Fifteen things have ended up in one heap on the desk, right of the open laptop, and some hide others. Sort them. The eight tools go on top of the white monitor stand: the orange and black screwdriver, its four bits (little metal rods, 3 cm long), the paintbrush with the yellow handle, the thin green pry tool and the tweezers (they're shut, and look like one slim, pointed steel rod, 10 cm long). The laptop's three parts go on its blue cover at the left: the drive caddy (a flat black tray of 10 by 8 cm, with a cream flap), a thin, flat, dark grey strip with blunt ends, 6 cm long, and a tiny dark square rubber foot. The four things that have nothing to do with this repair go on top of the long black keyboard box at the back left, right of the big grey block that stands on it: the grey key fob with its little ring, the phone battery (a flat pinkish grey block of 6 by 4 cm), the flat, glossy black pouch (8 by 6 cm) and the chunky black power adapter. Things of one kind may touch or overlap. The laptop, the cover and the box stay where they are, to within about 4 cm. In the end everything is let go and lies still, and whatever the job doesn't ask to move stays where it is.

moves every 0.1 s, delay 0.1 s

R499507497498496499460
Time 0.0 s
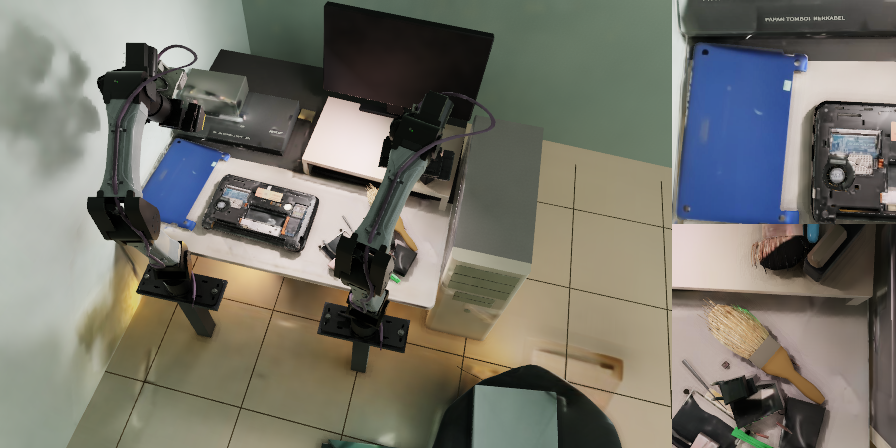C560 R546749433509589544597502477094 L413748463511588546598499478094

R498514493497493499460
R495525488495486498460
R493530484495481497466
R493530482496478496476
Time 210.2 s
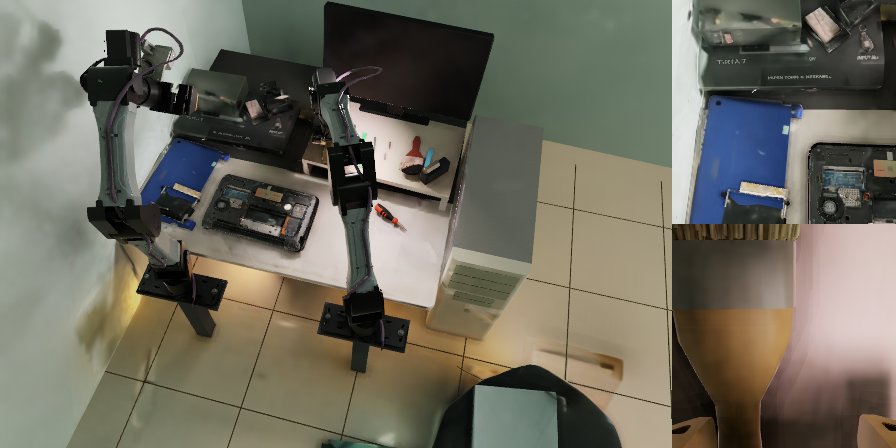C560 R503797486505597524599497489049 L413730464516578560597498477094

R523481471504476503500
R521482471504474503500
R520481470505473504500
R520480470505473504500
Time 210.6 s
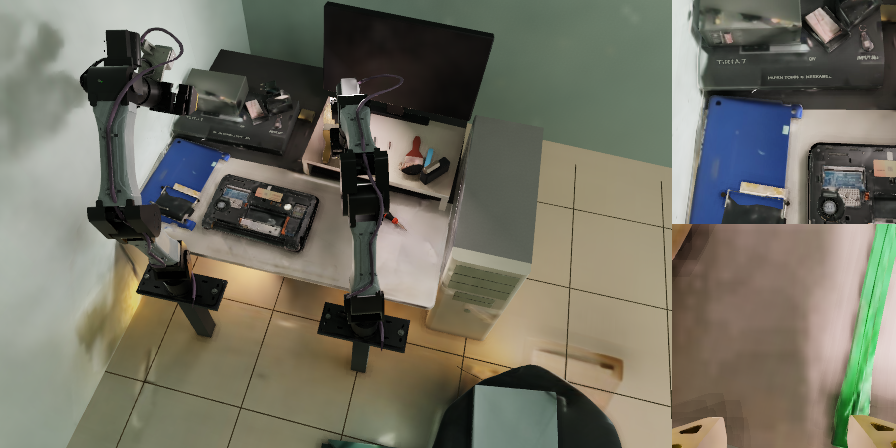C560 R513797475500597522600498508045 L413730464516578560597498477094

R520480469506473504500
R519482468506473504500
R518484467506473504500
R518485467506472504500
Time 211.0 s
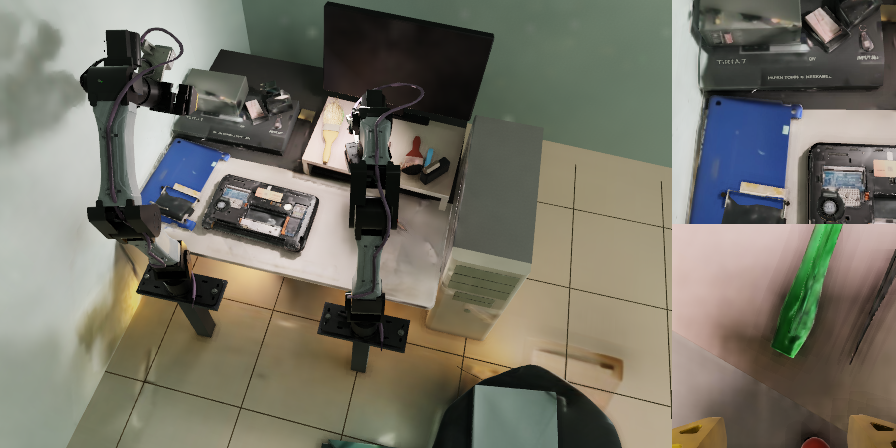C560 R522795464493597522596500530045 L413730464516578560597498477094

R517486466506472504500
R516491466506472505500
R515496465506473505500
R511507467505475505500
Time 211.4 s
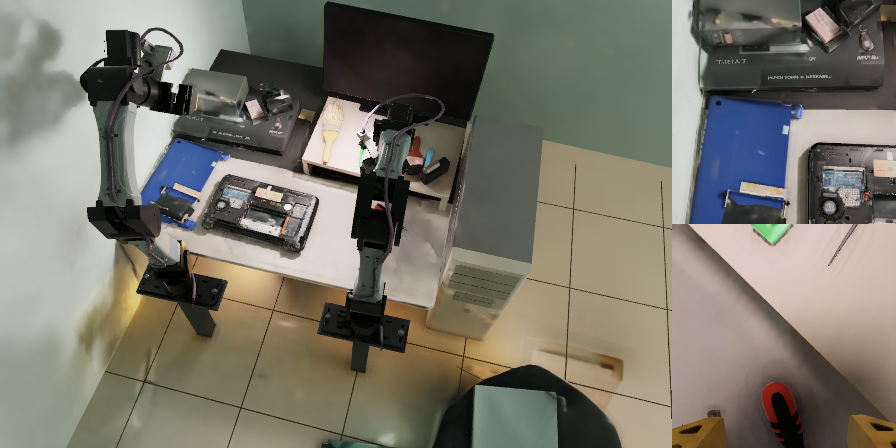C560 R531795454486597522587501550045 L413730464516578560597498477094

R506513473505478505500
R500508484506483504500
R497506493507488504500
R496504499507491503500
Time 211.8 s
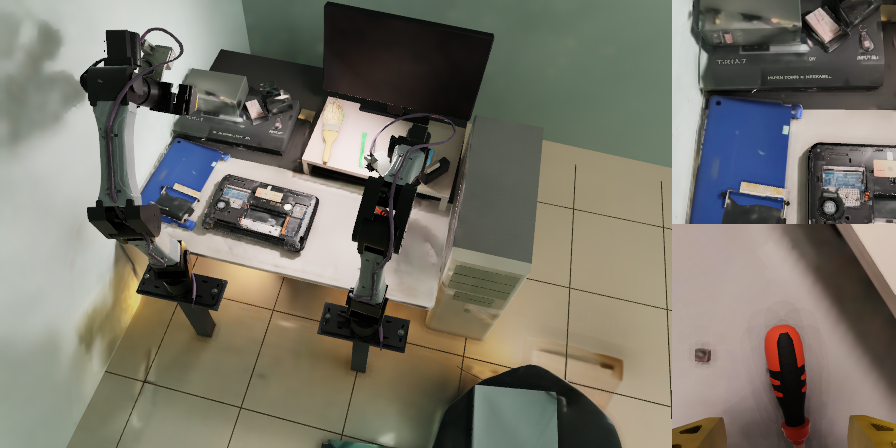C560 R535802445480596518577504564045 L413730464516578560597498477094

R496506499506494503500
R497505499506496503500
R497502500505497504500
R497501500504498504500
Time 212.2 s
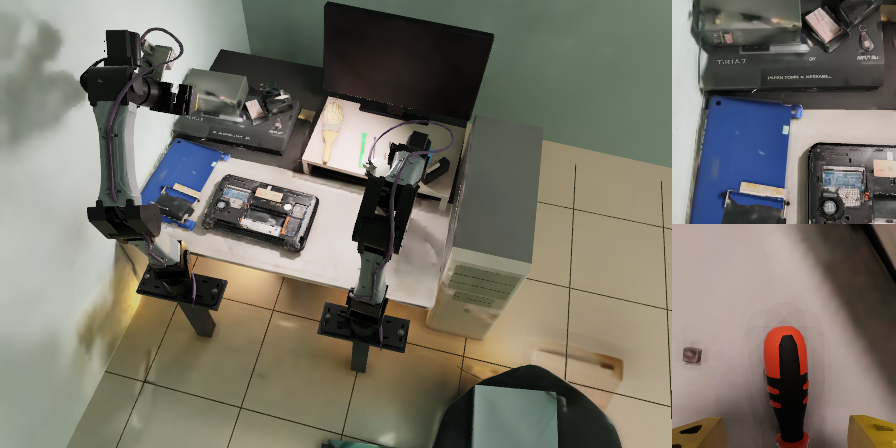C560 R535807445480596520574502568045 L413730464516578560597498477094

R496500501504498504500
R495503499503499504500
R495504498502499505500
R495504499501499505500
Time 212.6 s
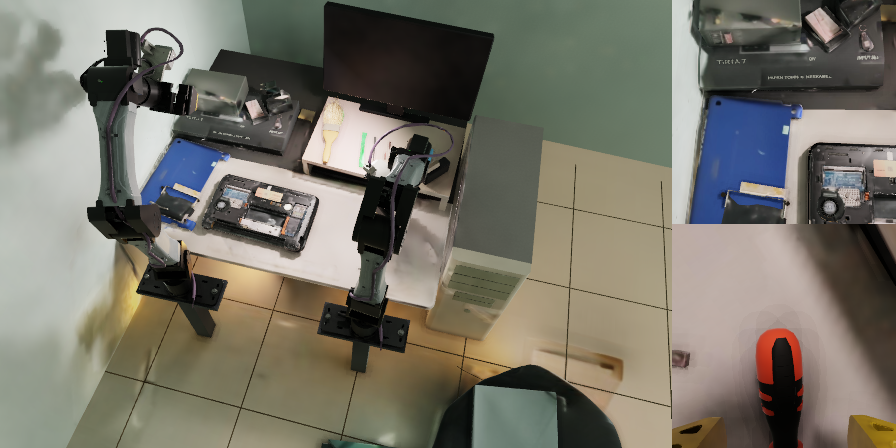C560 R535809445480596522573500568045 L413730464516578560597498477094

R495502499501499505500
R495501499501499505500
R494500497501499505500
R494499497501499505500
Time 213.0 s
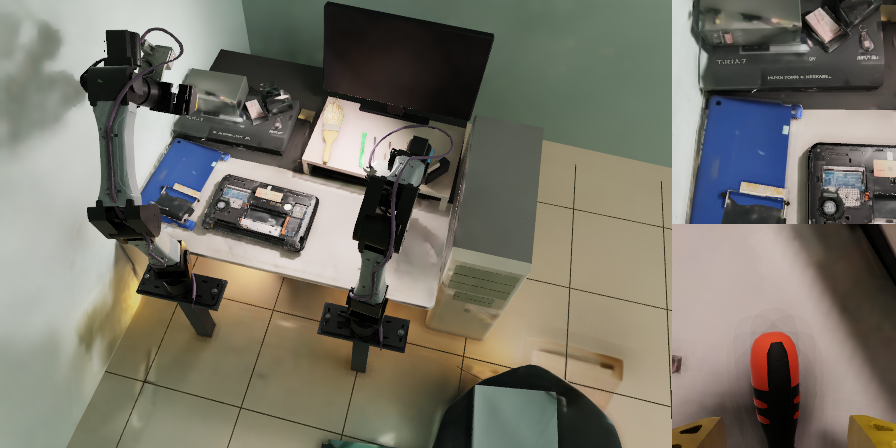C560 R536810446480595522573499568045 L413730464516578560597498477094

R494498497500499505500
R494497497500499505500
R494497497500499505500
R494497497500499505500
R494497497500499505500
R494497497500499505500
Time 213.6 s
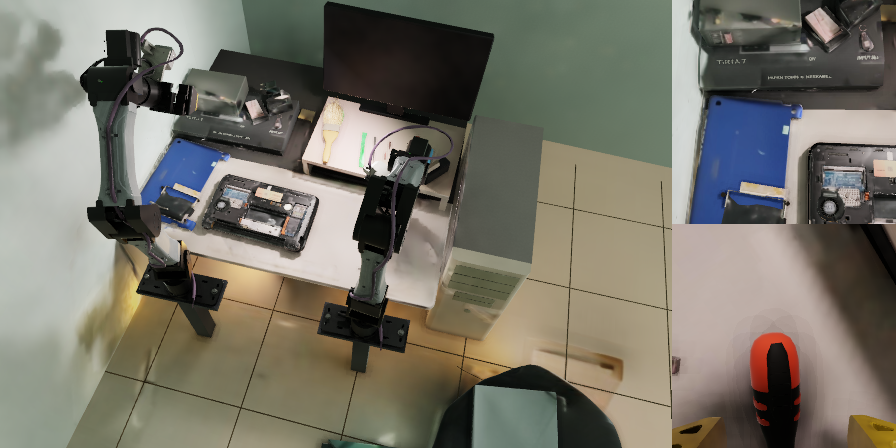C560 R536811446480595523573499568045 L413730464516578560597498477094

R495497497500499504500
R497498497500500503500
R498498498
R498498498
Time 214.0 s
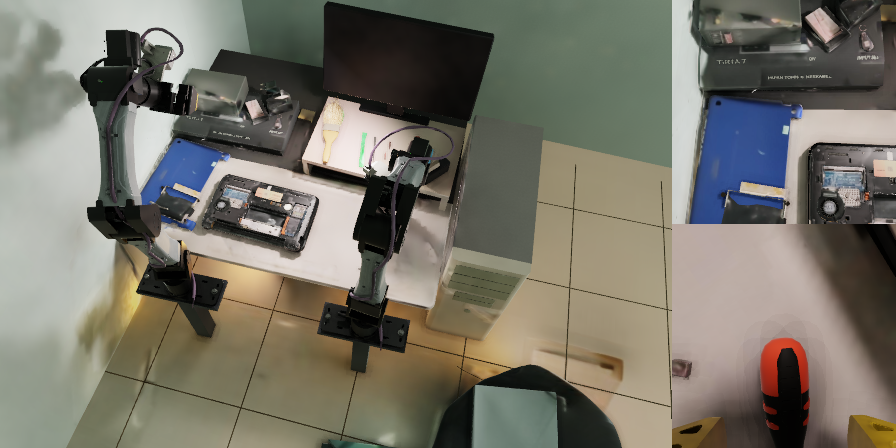C560 R535810445477595523572501569045 L413730464516578560597498477094

R499498498
R499499498
R499499498
R499499498
R499499498
R499499498
R499499498
R499499498
R500498499
R500498500
R500498500
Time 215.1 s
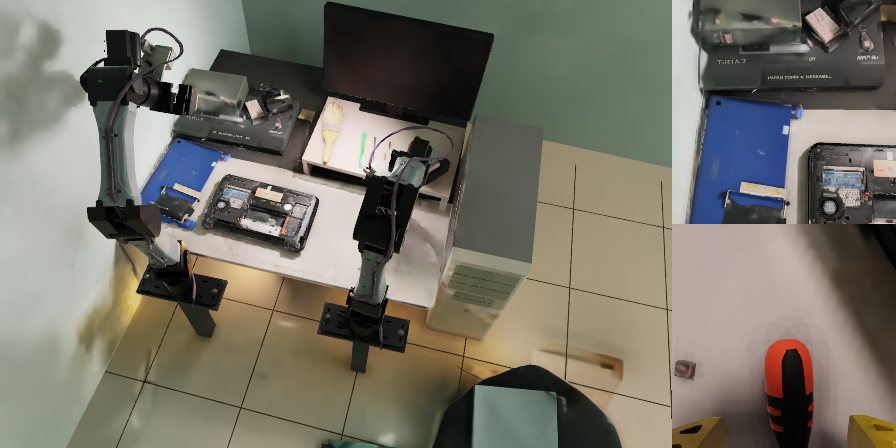C560 R534810445476594523572502569045 L413730464516578560597498477094

R501498501
R500504501501499500500
R500510501
R500516501500498500500
R501521504501497500500
R502520506
R501518505
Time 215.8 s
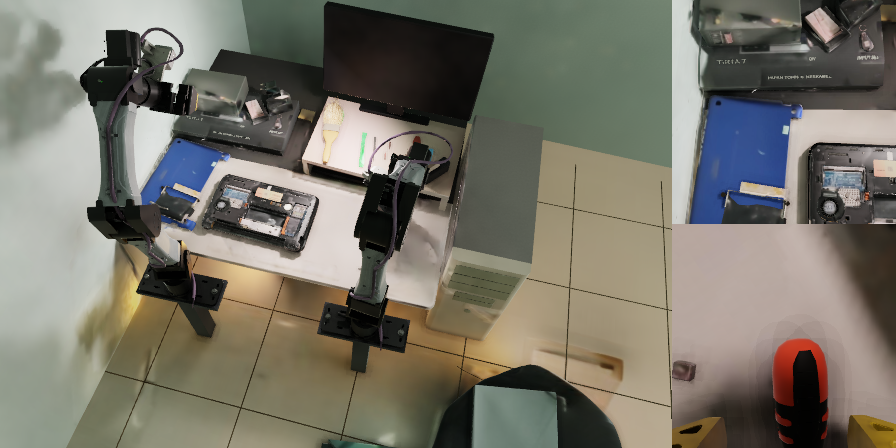C560 R534815444475594521571504570045 L413730464516578560597498477094

R502513506
R502512506
R502509506
R501506504
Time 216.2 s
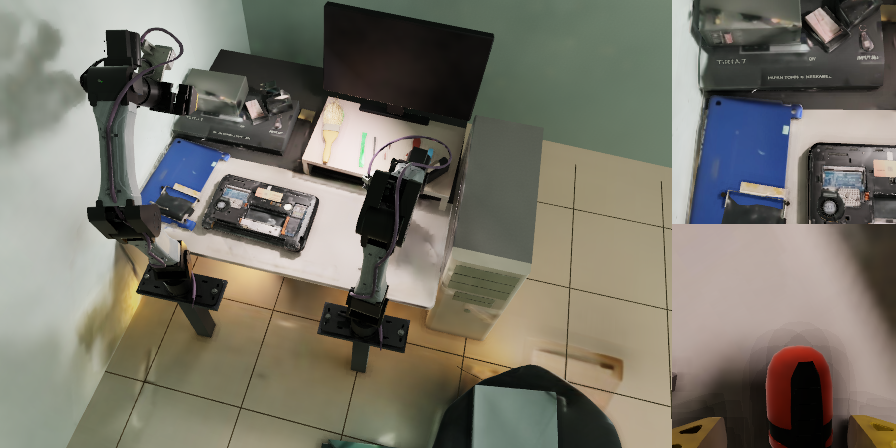C560 R534819444475594521571503571045 L413730464516578560597498477094

R501504504501499499460
R501503503501499499460
R500503502500500499477
R500503501499500500478
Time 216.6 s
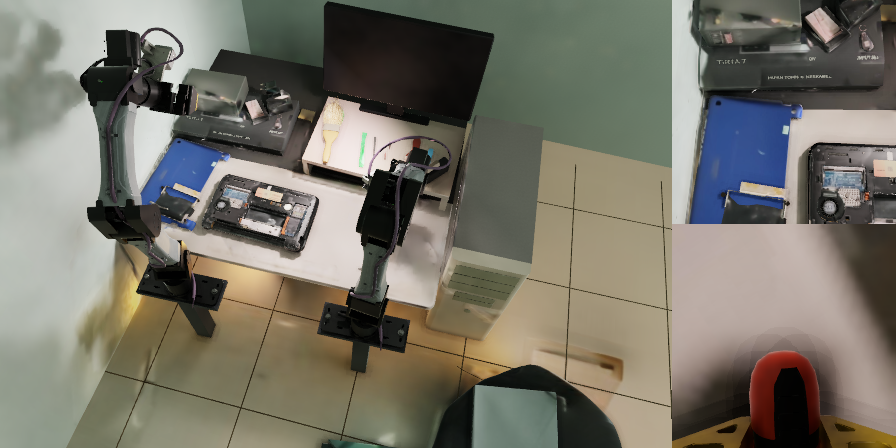C560 R534819445475594523571502571022 L413730464516578560597498477094

R500503501499500500479
R500503501499500500479
R500496501
R500490502
R501480503
R501470504
R501459509502502498490
